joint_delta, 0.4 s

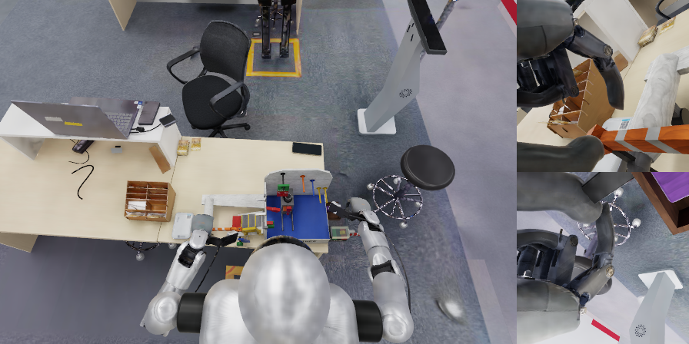R joints -32 -21 26 -41 45 4 -4, 497 -353 15, 4 14 -99, 99 -12 2, 0, tips 39 137 86, 40 140 112, 15 109 55, -1 115 59, -24 114 57. L joints 3 22 -16 -124 -69 -52 24, 332 281 144, 11 27 -96, -99 4 -10, 30, tips 42 -120 93, 44 -146 128, 17 -105 64, 1 -110 63, -23 -110 63. Camera -19 39 1316, 47 3 -88, 4 -100 -1

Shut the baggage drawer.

R503512505496496501479500t500500500i500500500r500500500 L500500500500500500500498t500500500i500500500
